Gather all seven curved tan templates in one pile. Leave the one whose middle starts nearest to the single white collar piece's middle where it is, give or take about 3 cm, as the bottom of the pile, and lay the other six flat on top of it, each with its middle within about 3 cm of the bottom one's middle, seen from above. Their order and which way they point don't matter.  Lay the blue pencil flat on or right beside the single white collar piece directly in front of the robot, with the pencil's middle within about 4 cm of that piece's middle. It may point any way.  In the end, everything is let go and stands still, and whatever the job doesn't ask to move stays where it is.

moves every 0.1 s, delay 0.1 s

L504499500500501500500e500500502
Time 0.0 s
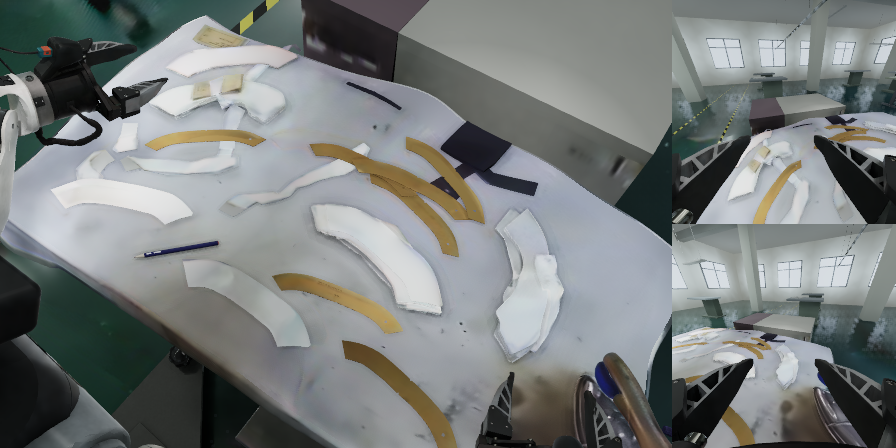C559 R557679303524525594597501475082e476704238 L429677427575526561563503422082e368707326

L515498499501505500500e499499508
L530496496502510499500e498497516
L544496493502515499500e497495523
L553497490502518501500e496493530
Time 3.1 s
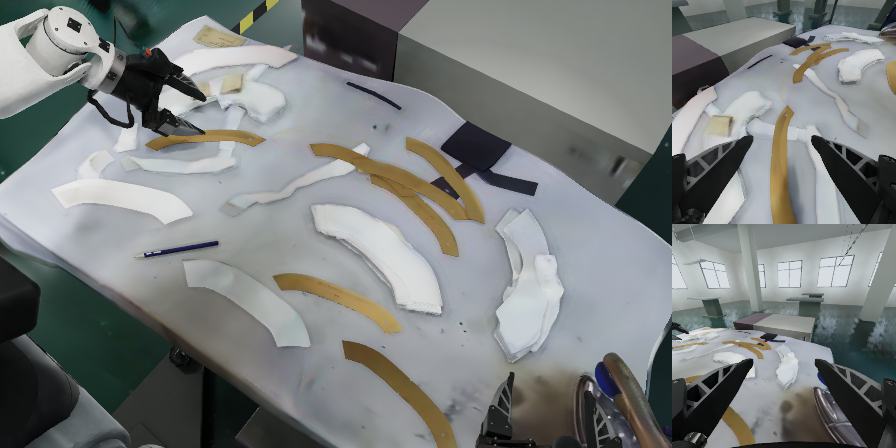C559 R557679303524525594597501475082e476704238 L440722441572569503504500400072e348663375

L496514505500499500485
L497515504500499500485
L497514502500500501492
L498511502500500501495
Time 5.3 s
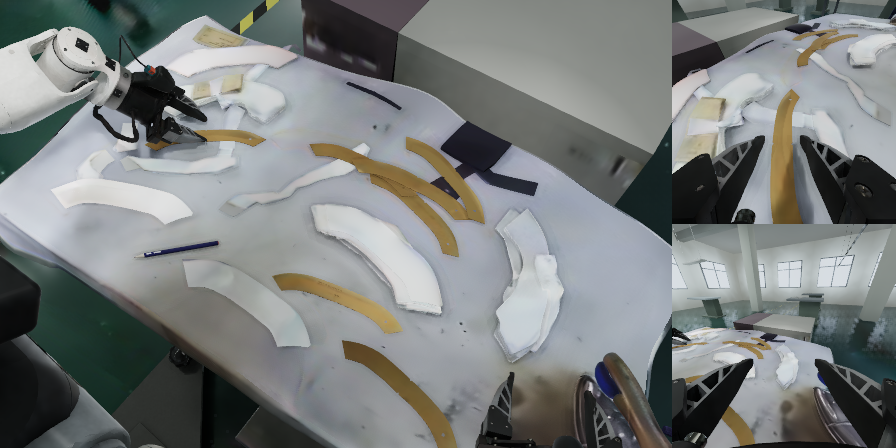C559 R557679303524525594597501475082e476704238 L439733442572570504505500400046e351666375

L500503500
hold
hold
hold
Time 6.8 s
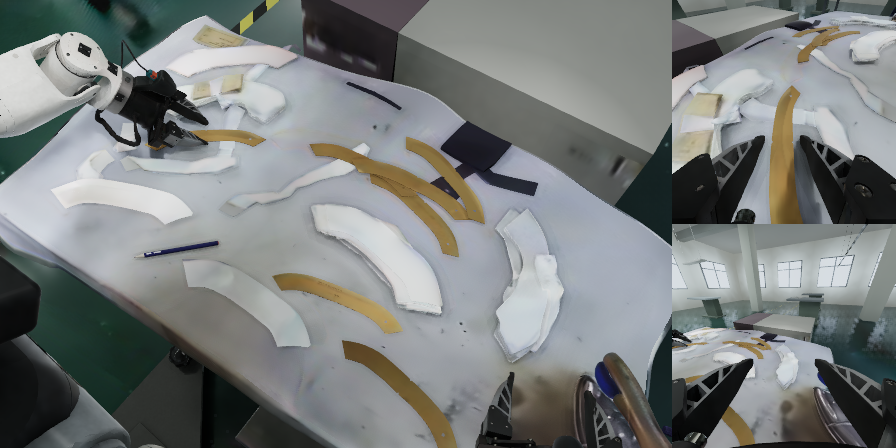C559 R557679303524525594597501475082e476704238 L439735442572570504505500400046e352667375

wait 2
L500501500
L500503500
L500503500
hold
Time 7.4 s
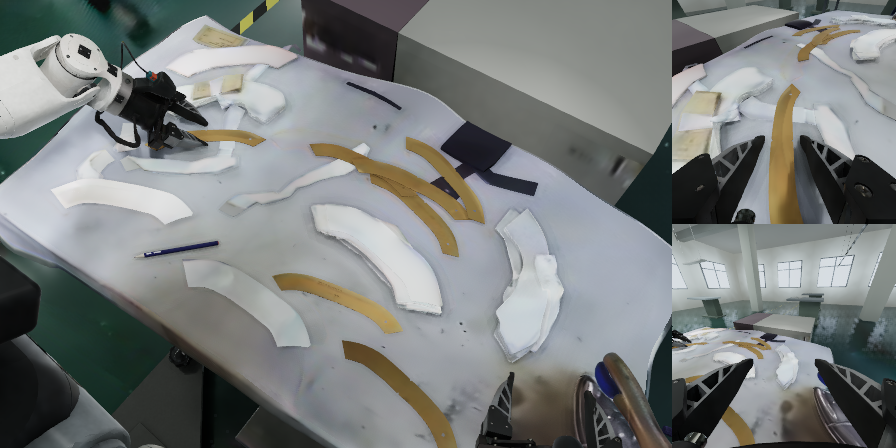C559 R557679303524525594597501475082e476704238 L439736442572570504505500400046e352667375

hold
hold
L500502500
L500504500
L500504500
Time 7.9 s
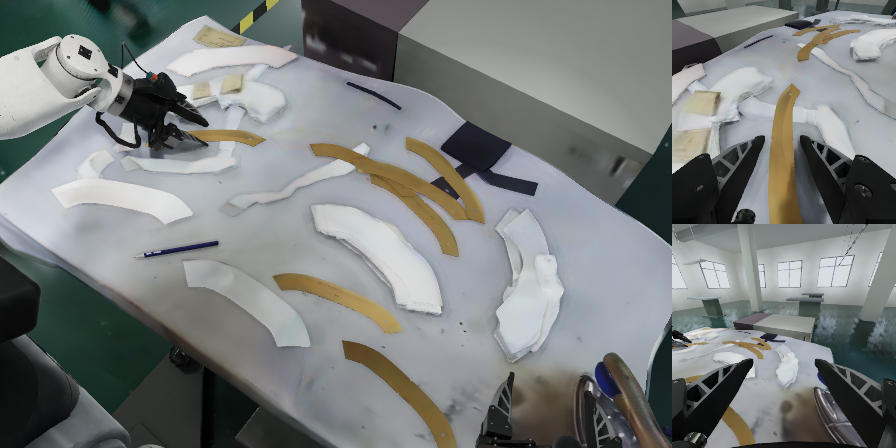C559 R557679303524525594597501475082e476704238 L439736442572569504505500400046e353668375

L499504499
L498503499
L498503499
L498504499
L498504499
L498503499
L498503499
L498503499
L498503499
L498503499
L498503499
L498503499
L498503499499500501468
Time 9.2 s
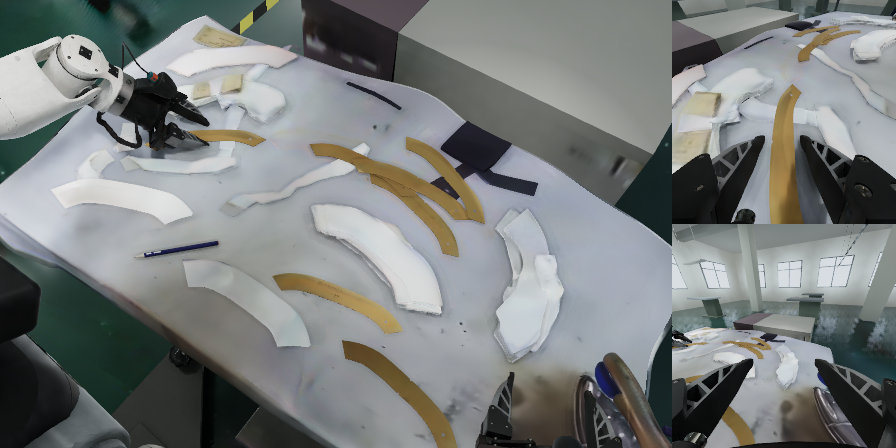C559 R557679303524525594597501475082e476704238 L439736443572569504505500400046e353668375

L498503499499500501468
L498502500500499501481
L498501500500499501490
L498496499500500500490
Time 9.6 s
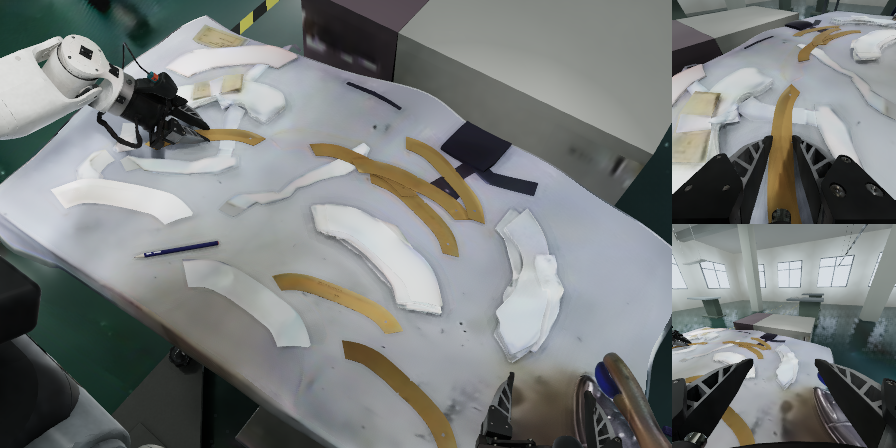C559 R557679303524525594597501475082e476704238 L439736443572569504505500400025e353668375

L498492499500500500490
L500481500
L502472500
L502474501
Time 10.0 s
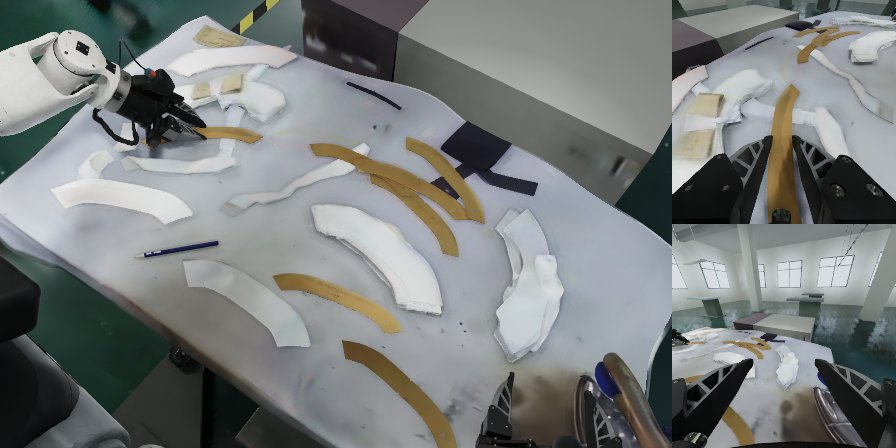C559 R557679303524525594597501475082e476704238 L438733442571570504506500400025e351666375

L502482500
L502491499
L501494500
L501497500
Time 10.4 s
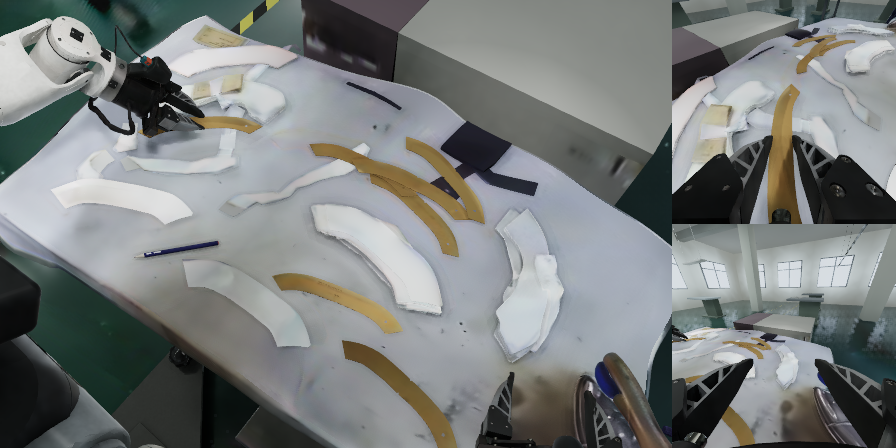C559 R557679303524525594597501475082e476704238 L438727442571570504505500400025e349664375

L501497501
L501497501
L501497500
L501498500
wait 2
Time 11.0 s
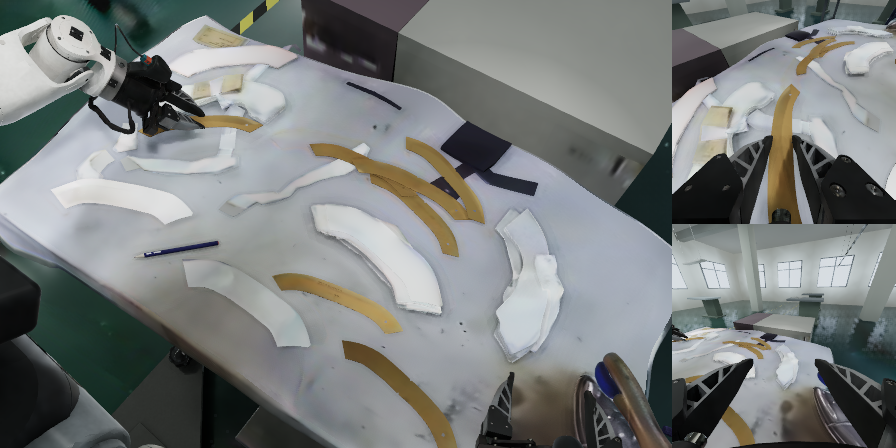C559 R557679303524525594597501475082e476704238 L439727442572570504505500400025e349664375

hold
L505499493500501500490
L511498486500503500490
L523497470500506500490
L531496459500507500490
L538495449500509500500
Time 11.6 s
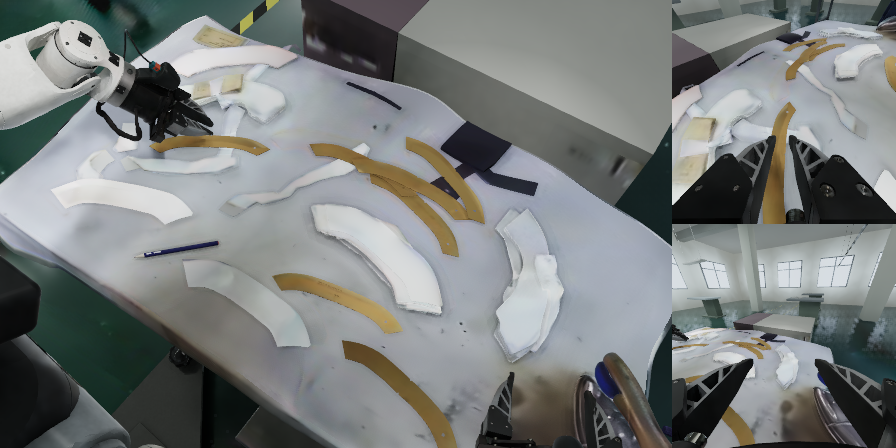C559 R557679303524525594597501475082e476704238 L445725434572569500500500400016e348664375

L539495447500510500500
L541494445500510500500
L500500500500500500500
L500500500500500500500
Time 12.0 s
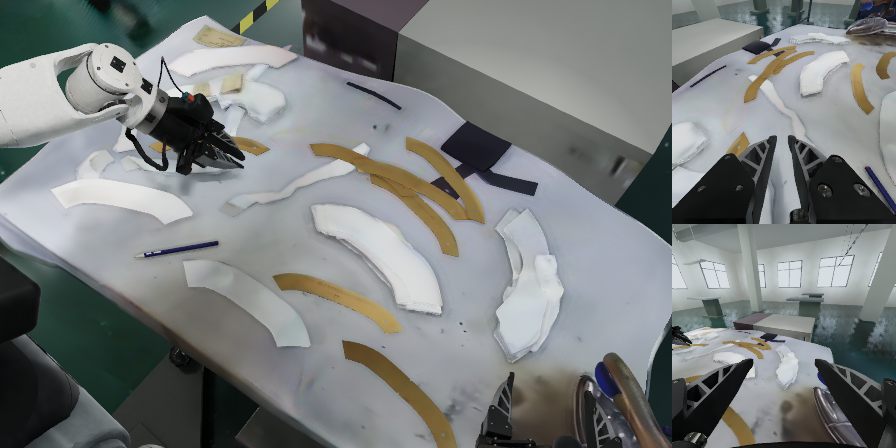C559 R557679303524525594597501475082e476704238 L459723416572569492489499401015e349666374

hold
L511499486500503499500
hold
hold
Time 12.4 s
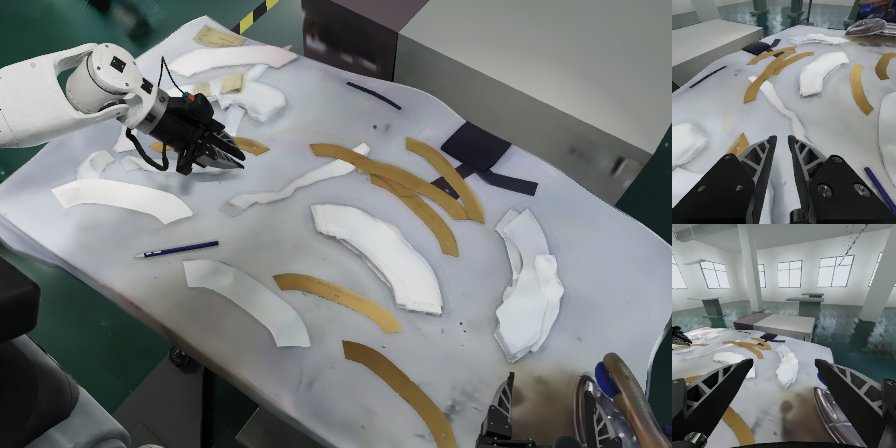C559 R557679303524525594597501475082e476704238 L459723416571569492489499401015e349666374

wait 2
L495499506
L490498512
L480495526500498501510
L472493536500498501510
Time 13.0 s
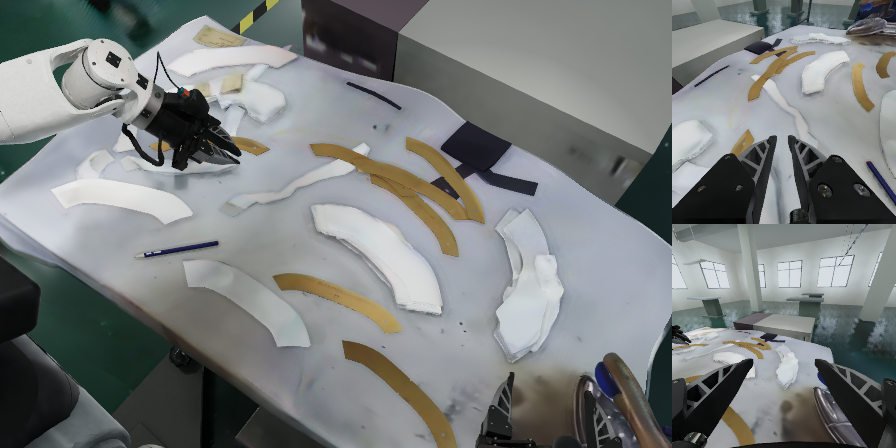C559 R557679303524525594597501475082e476704238 L456722419571570492489499401017e349665375

L466496544501497500516
L464501547500497500511
L465509544500497501513
L469513541500497500509
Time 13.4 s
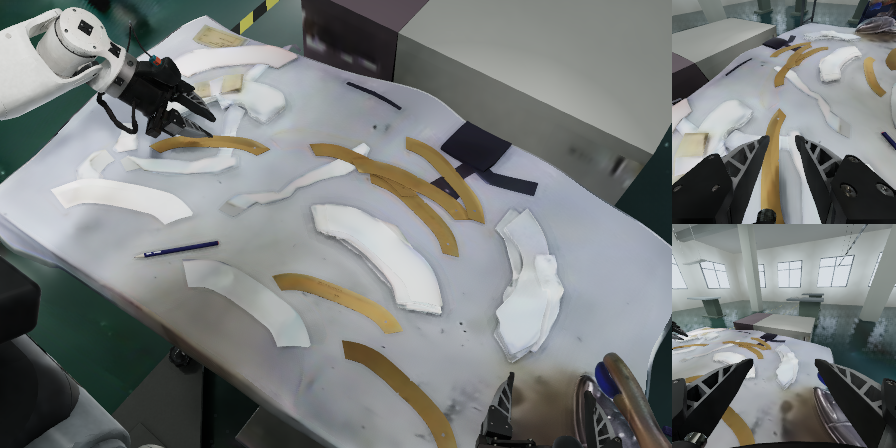C559 R557679303524525594597501475082e476704238 L443721436571570494492500400036e350663376

L477513528499498500508
L484508519
L493504508
L498502503
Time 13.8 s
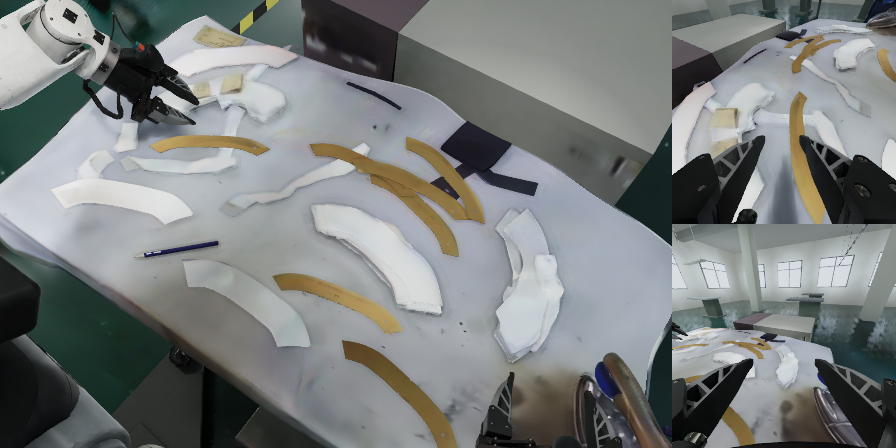C559 R557679303524525594597501475082e476704238 L435725446572570495494500400045e355663378

hold
hold
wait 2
L503502495
L506504491
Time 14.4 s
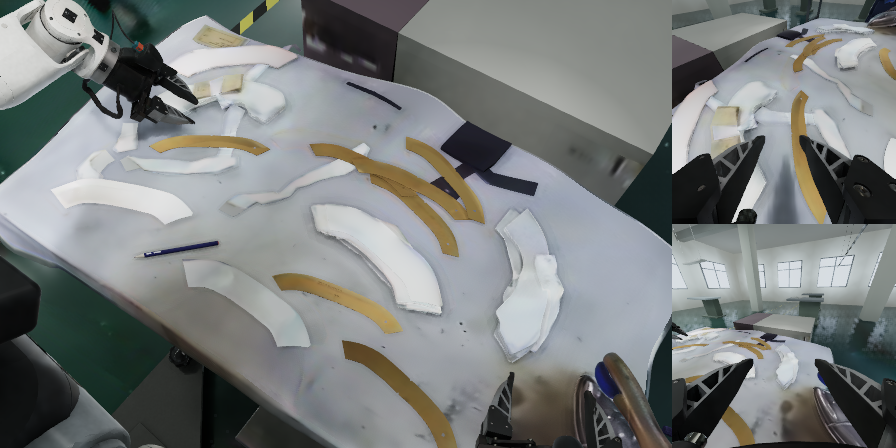C559 R557679303524525594597501475082e476704238 L435726446572570495494500400045e356664378

L510511485500499500500
L513516482
L510520484
L506520491
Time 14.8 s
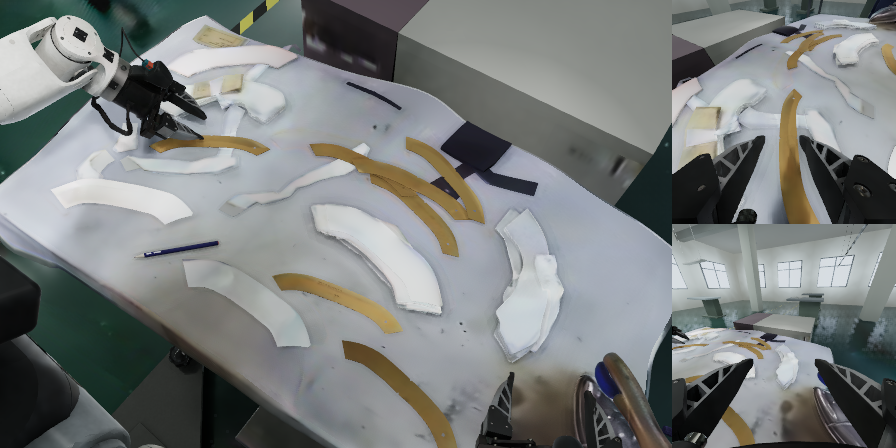C559 R557679303524525594597501475082e476704238 L439731441571570496495500400045e354665377

L502517496
L500513499
L499507501
L500504500
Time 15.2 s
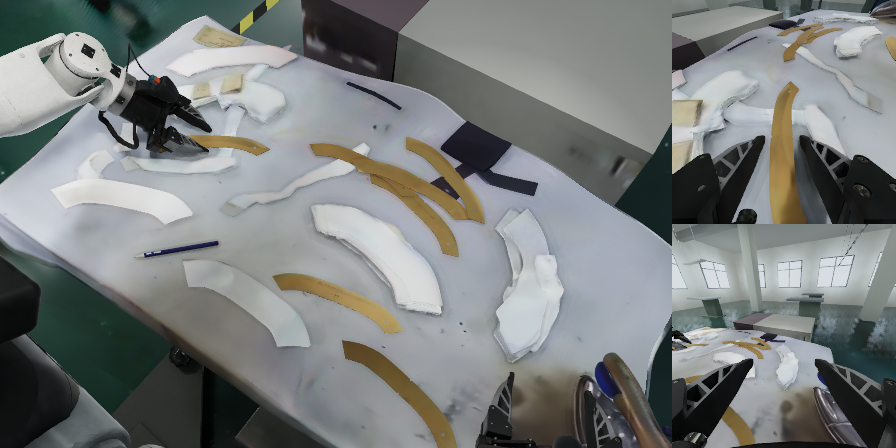C559 R557679303524525594597501475082e476704238 L440736439572569496494500400045e355668376

L499504500
L499504500
L498504500
L498504499
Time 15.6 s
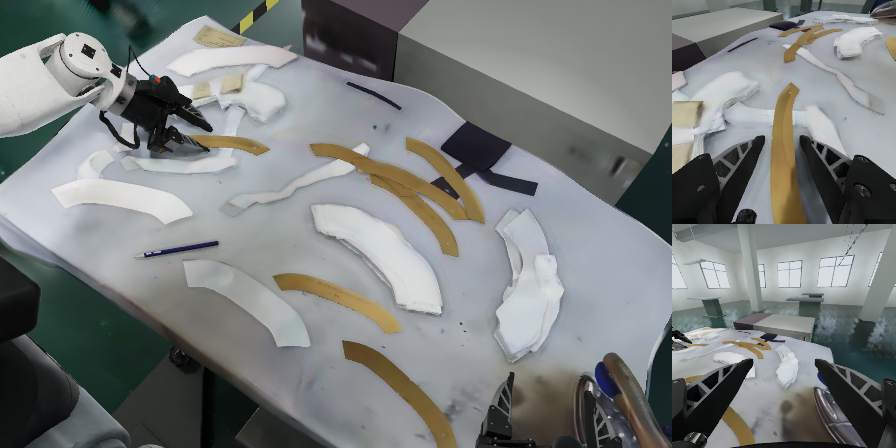C559 R557679303524525594597501475082e476704238 L440736439572569496494500400045e355668376

L498504499
L498504499
L498504499
L498504499
L498504499
L498504499
L498504499
L498504499
L498504499
L498504499500499501469
L498504499500499501469
L497504500500499501481
L497504500500499501490
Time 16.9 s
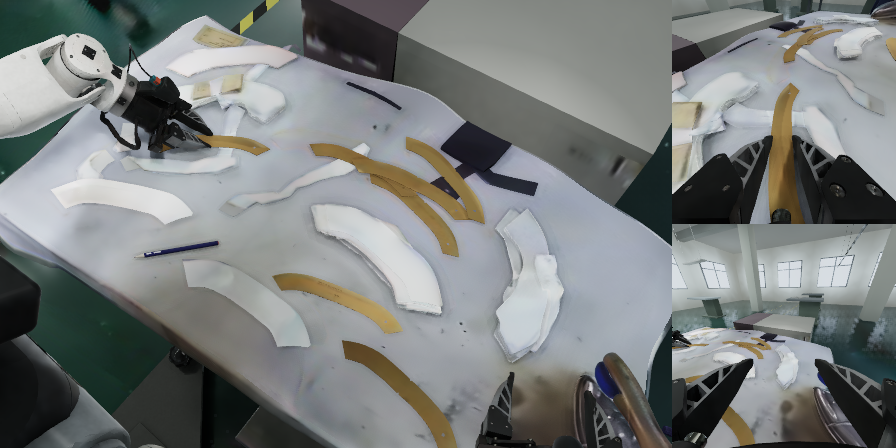C559 R557679303524525594597501475082e476704238 L441736439572569496495500400025e355668376

L497504500500499501490
L497504500500499501490
L497503500
L497503500
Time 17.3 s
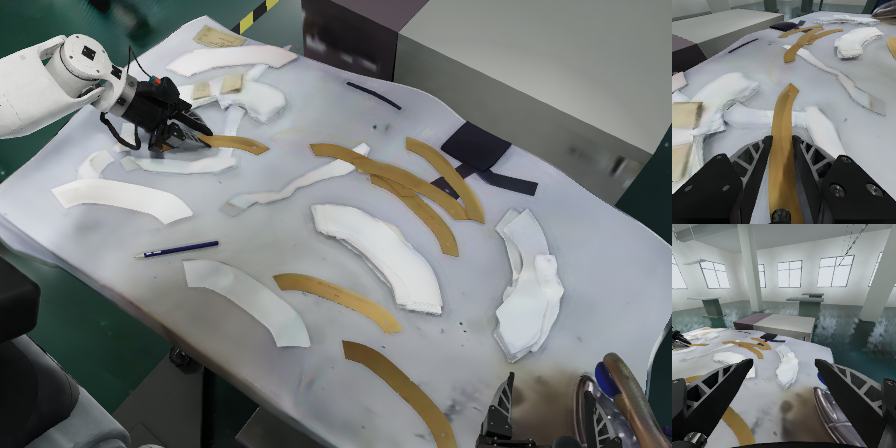C559 R557679303524525594597501475082e476704238 L441736439572569497495501400025e354668376

L497498500
L497493500
L498482500
L502473500
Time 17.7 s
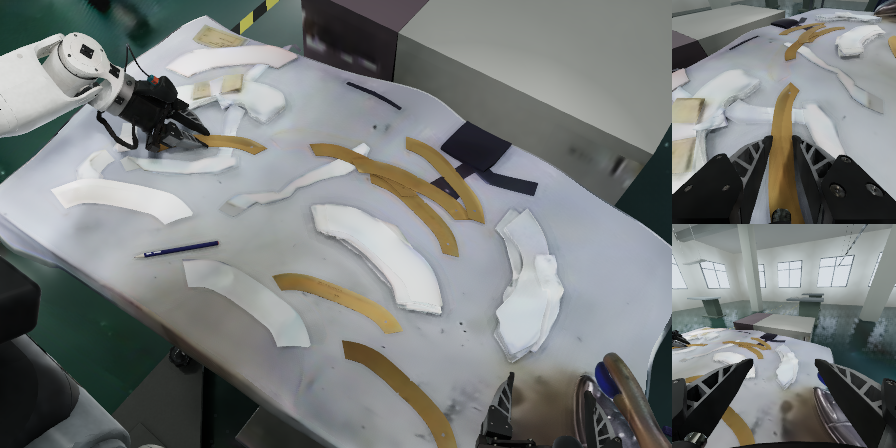C559 R557679303524525594597501475082e476704238 L439736439571570497496500400025e353667376

L504474501
L504481500
L502489500
L502492501
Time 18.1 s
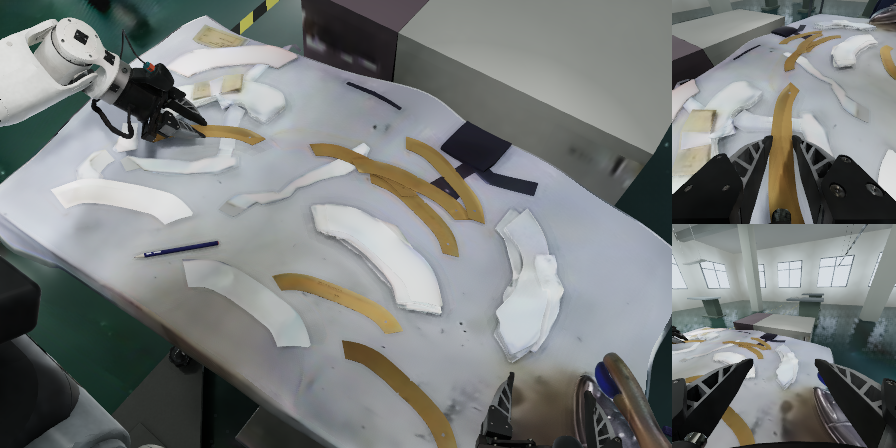C559 R557679303524525594597501475082e476704238 L439729439571570497496500400025e351664376

L502495500
L502495500
L502496501
L502496501
L501497501
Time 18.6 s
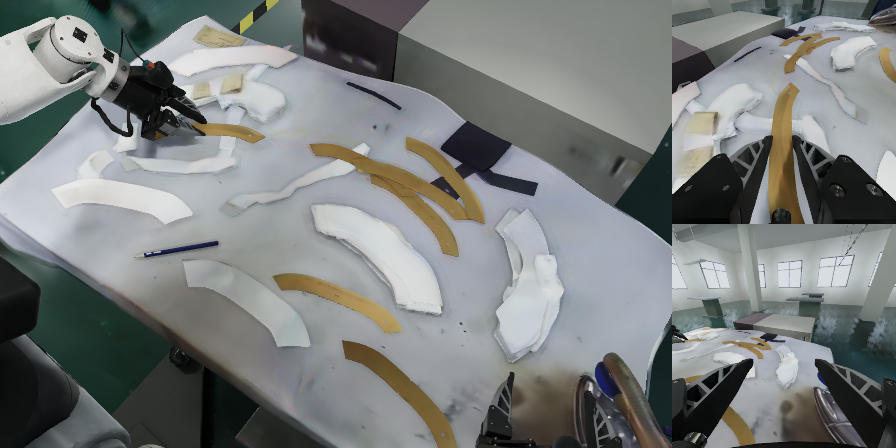C559 R557679303524525594597501475082e476704238 L439728439571570497496500400025e351664376

L501498500
hold
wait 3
L505499493500501500490
L510498487500502500490
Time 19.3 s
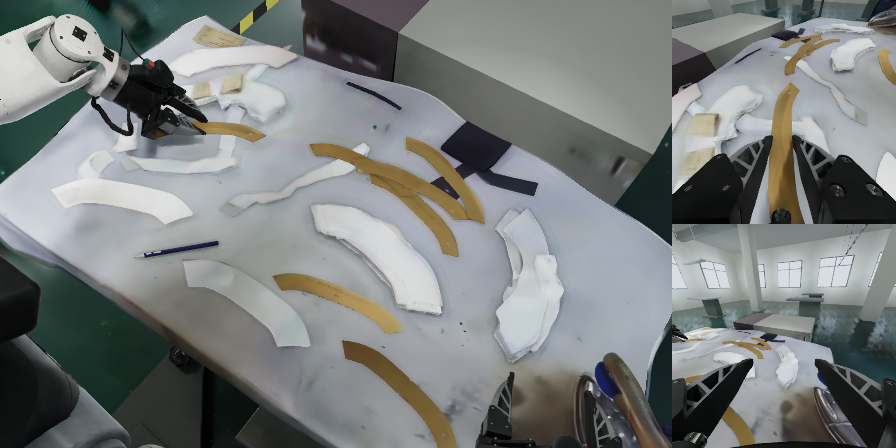C559 R557679303524525594597501475082e476704238 L440727439572570497496500400025e350664376

L522497472500505500490
L530496460500506500490
L537495451499508500490
L538495449499508500490
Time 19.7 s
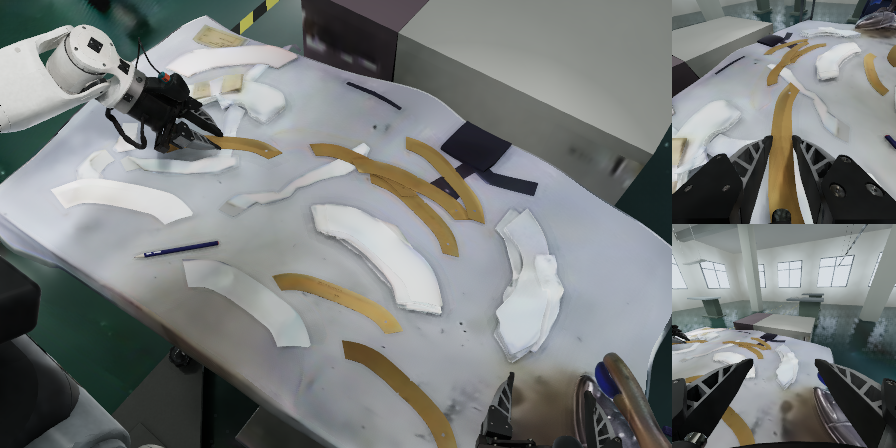C559 R557679303524525594597501475082e476704238 L449725427571570492489500401025e350665375

L540495448500508500490
L539496446500508500490
L539497447500508500490
L539500448500508500490
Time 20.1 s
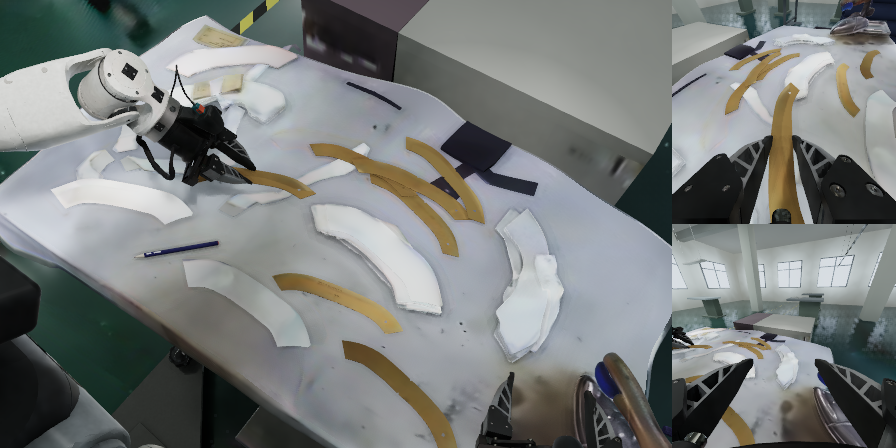C559 R557679303524525594597501475082e476704238 L465723406570570485479500402025e353668375

L539503448500508500490
L538506449500508500490
L538507449500508500490
L538508449500508500490
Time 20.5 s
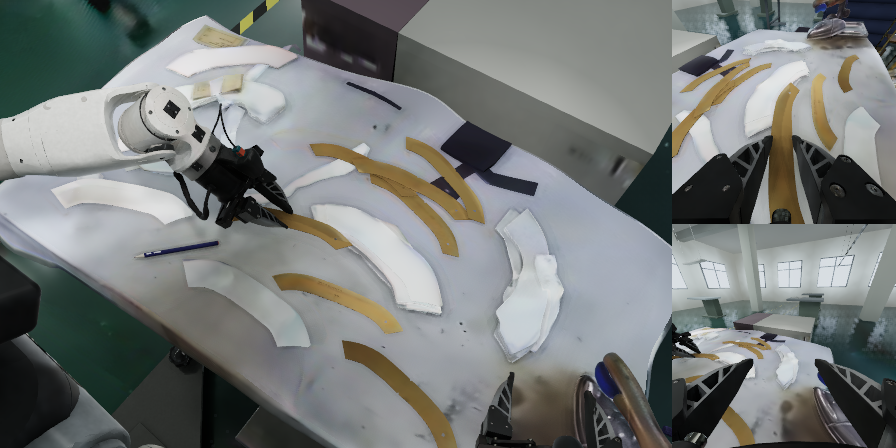C559 R557679303524525594597501475082e476704238 L481724384568570477468500405025e362673375

L537508451501508500490
L536509452501507500490
L529514463500505500490
L521519473500504501490
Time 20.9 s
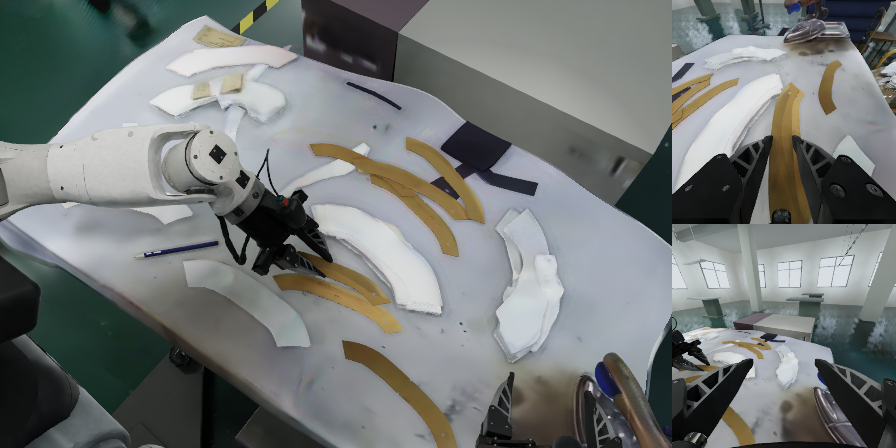C559 R557679303524525594597501475082e476704238 L496727364565569470458500409025e375679374

L510521488
L503519495
L499514501
L500508499
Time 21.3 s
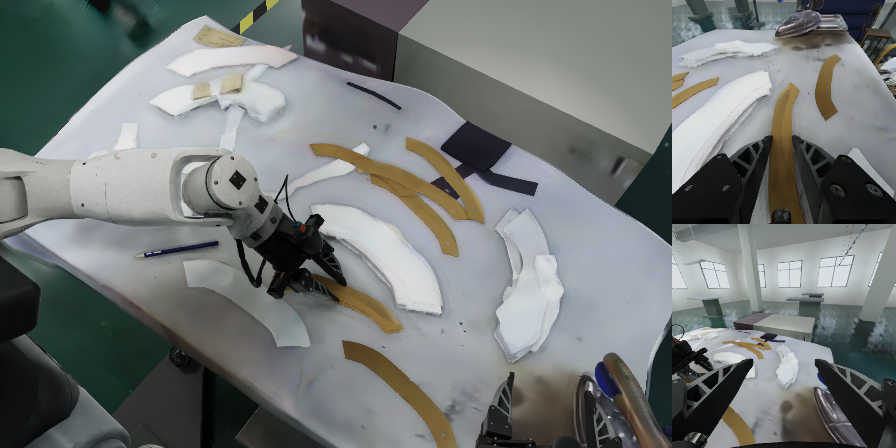C559 R557679303524525594597501475082e476704238 L500734359564570469456500410025e380682372

L501503499
L500503499
L500502499
L500502499
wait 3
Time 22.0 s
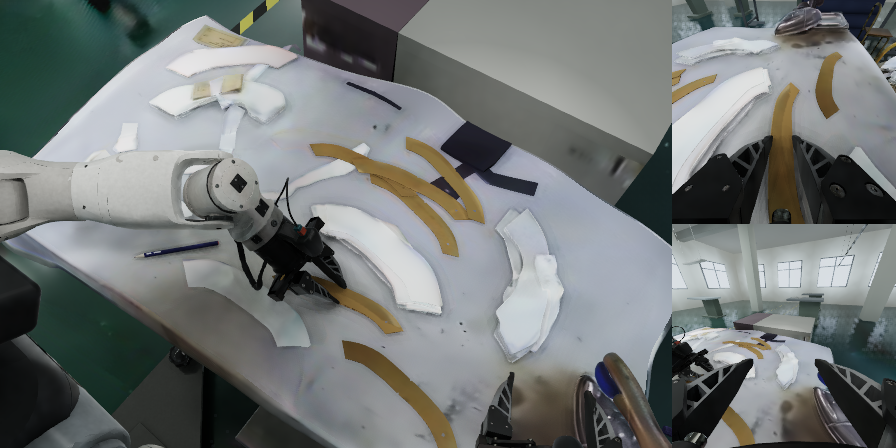C559 R557679303524525594597501475082e476704238 L500735359564570469456500410025e380683372

hold
hold
L500500500500501500521
L500500500500501500521
L499492501500500500514
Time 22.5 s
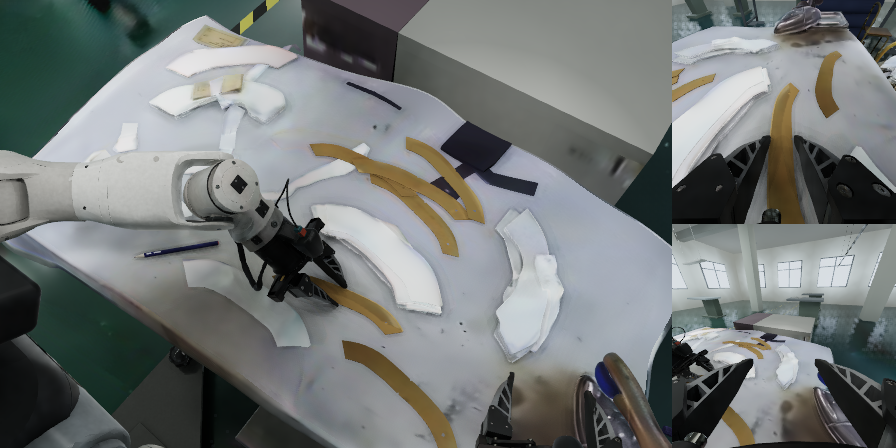C559 R557679303524525594597501475082e476704238 L500736359564570468456500410037e380683372

L497485502
L496473511500498499500
L495467518499496499500
L500471537500491499500
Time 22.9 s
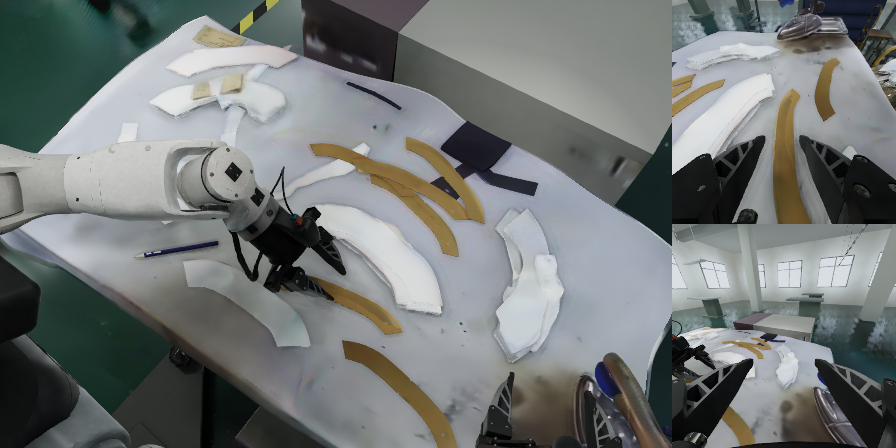C559 R557679303524525594597501475082e476704238 L499729362565570470458500409045e379681373

L505479552500486499500
L507486565500482499500
L508490569500481499500
L509498569499481499500
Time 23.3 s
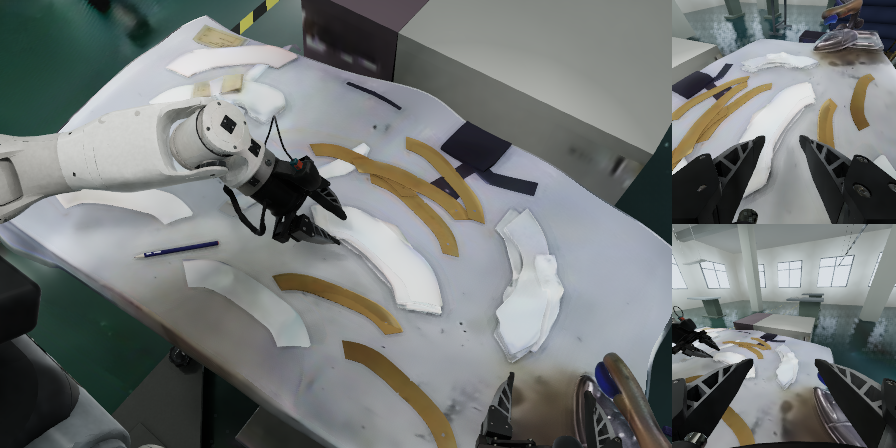C559 R557679303524525594597501475082e476704238 L501721384571569484477500403045e379679375

L509503569499481499500
L507510567500481499500
L507512565500482499500
L505511547499487499500e519494502
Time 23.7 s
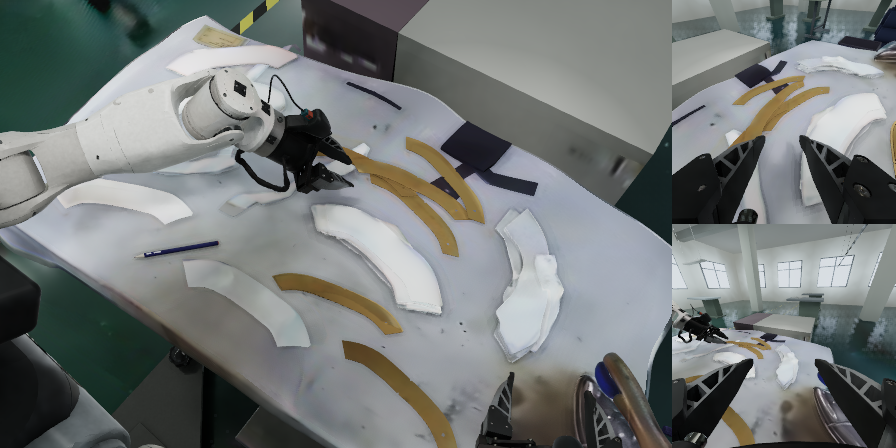C559 R557679303524525594597501475082e476704238 L505723411573568503504500400045e386678375

L503506534500491499500
L500504516500496500500
L500501504
hold
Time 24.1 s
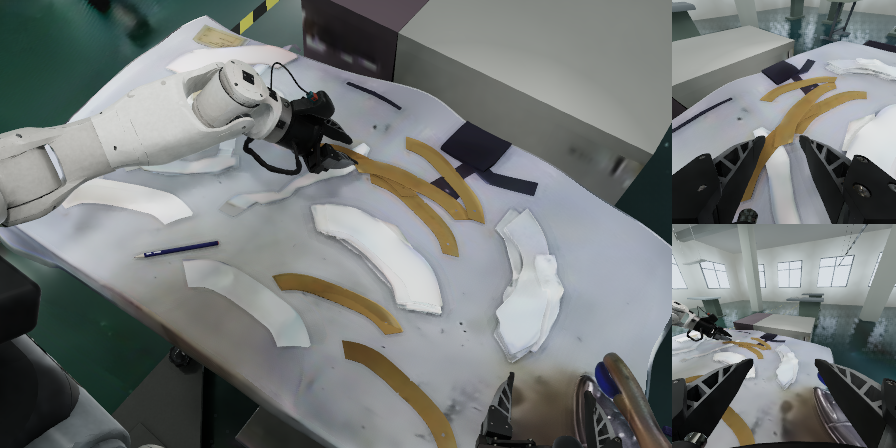C559 R557679303524525594597501475082e476704238 L506725422573567511515500401045e392677375

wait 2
L504504500
L508509500500499500500
L512519500500498501500
L515525501500497501500
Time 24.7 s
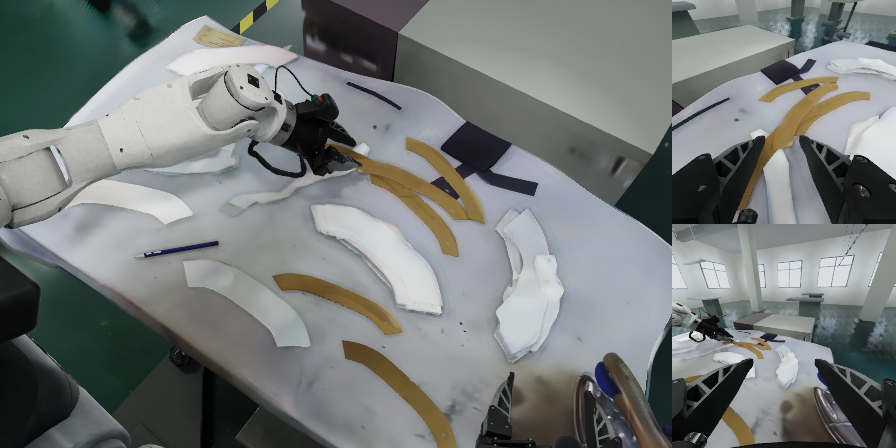C559 R557679303524525594597501475082e476704238 L509728422573567512516500401045e394677374

L510523501
L504517503
L500510504
L500505500
